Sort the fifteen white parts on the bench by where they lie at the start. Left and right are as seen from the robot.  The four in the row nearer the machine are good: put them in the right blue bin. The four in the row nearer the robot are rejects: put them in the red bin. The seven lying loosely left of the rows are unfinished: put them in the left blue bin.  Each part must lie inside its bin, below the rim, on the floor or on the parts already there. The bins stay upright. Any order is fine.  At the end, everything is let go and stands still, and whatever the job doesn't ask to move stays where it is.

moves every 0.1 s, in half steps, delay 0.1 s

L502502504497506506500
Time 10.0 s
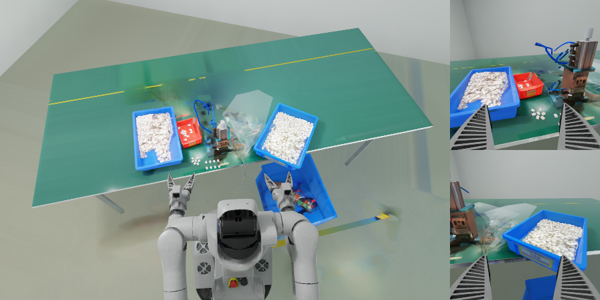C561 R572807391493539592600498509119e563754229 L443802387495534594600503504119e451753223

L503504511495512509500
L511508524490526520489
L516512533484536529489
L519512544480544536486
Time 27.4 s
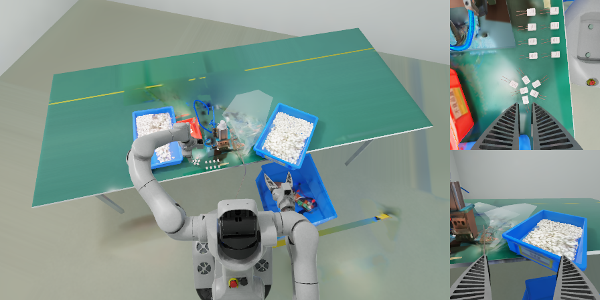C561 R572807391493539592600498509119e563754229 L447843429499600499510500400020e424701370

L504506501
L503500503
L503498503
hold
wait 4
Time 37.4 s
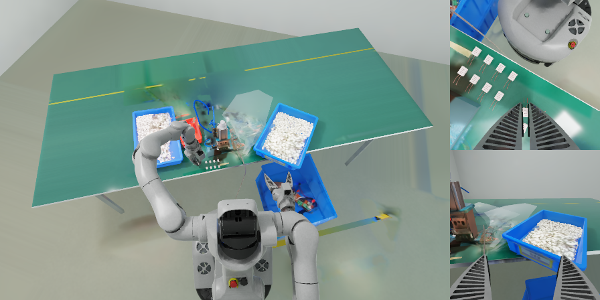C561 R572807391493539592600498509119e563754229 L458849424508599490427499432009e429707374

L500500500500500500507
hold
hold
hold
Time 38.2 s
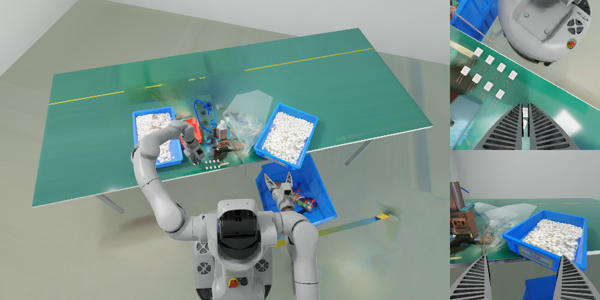C561 R572807391493539592600498509119e563754229 L457844424508599491426499433009e429704373

L481394518512518508500
L470408521513520509500
L440440524512522508500
L418464528512522508500
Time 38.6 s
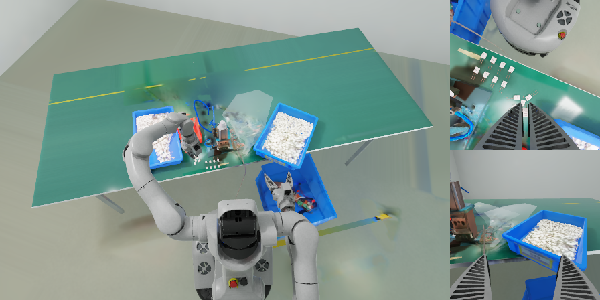C561 R572807391493539592600498509119e563754229 L452827427502600497418500443009e425692367

L391484536515522508500
L377490543516524509500
L381500538515522508500
L393506535513522506500
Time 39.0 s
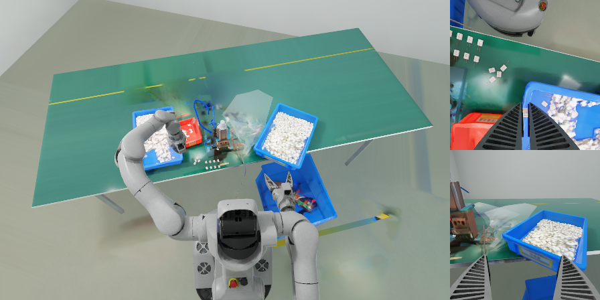C561 R572807391493539592600498509119e563754229 L430824435495600508409499458009e419691364

L419532526512520508500
L444558520510520507500
L472578515510518507500
L485588511510516507500
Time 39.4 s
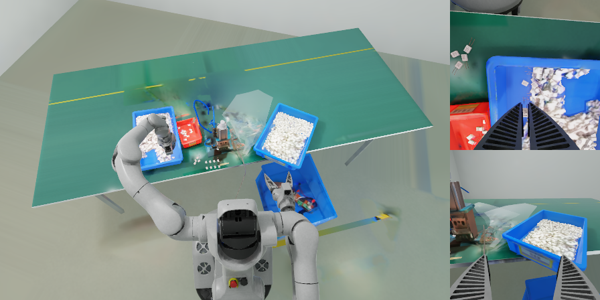C561 R572807391493539592600498509119e563754229 L415831441491598518404496473009e415695363

L499568504504512504500
L500546500501506501500
L499520504501502501514
L499506501501500501512
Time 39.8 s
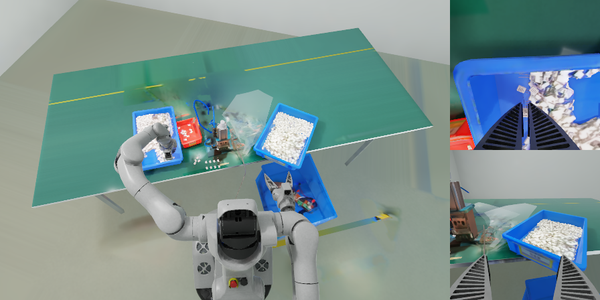C561 R572807391493539592600498509119e563754229 L414843442490597523402495480011e415701365

L499500501501500501507
hold
L494498503
L494498503
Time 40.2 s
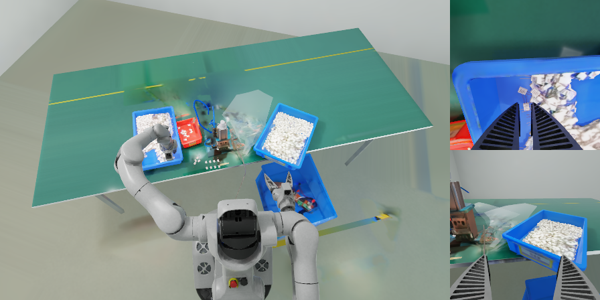C561 R572807391493539592600498509119e563754229 L414844442490597523402495480020e415702365

L497498503
hold
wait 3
L501484499499504499500
L501470496497506500500
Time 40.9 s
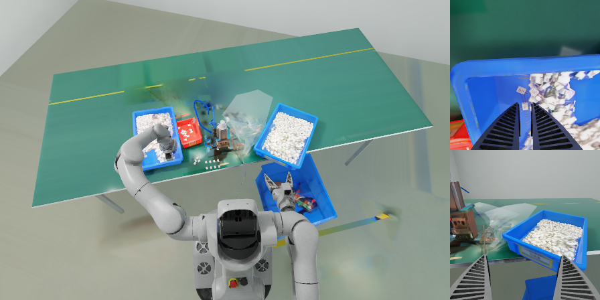C561 R572807391493539592600498509119e563754229 L414843442490597523402494480020e415701364

L509438490493514499500
L512414484491520498500
L532416480491522498500
L547432475490522499500
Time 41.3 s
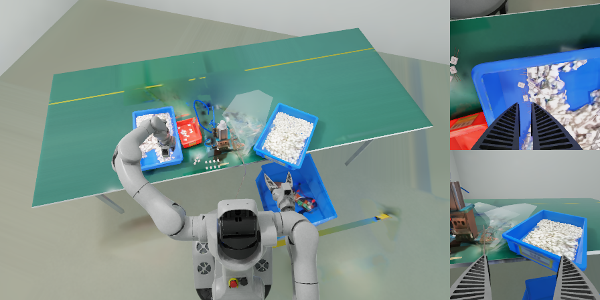C561 R572807391493539592600498509119e563754229 L415833441492598520401494489020e415695363

L583462465489524498500
L610482459489526498500
L621496453487526496500
L621500453487526496500
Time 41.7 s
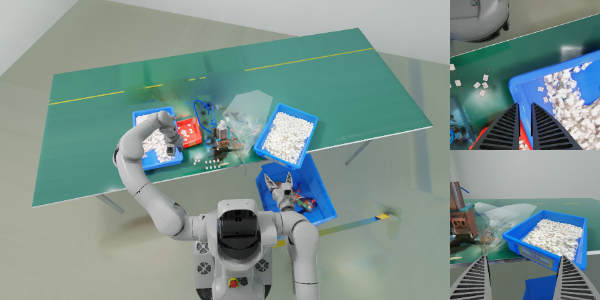C561 R572807391493539592600498509119e563754229 L431824434496599514400495507020e420688363

L600512458489524498500
L580526462490522499500
L554556471487520499500
L532580480487522499500
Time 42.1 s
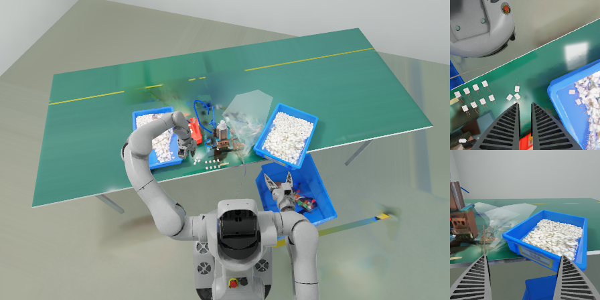C561 R572807391493539592600498509119e563754229 L449827428498600508403497523020e428688367

L513588482489518498500
L510584483490514496500
L506560487493508499500
L506540487
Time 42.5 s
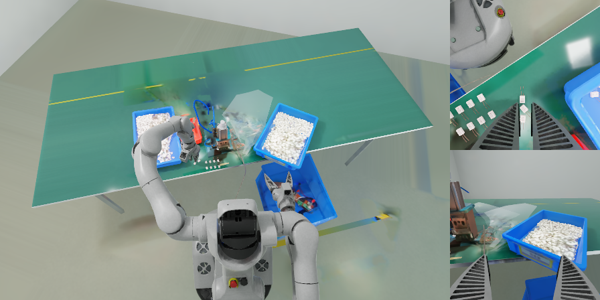C561 R572807391493539592600498509119e563754229 L451842427500600503406499534020e433698373

L507518493
L507508495
L506502497
L506502497
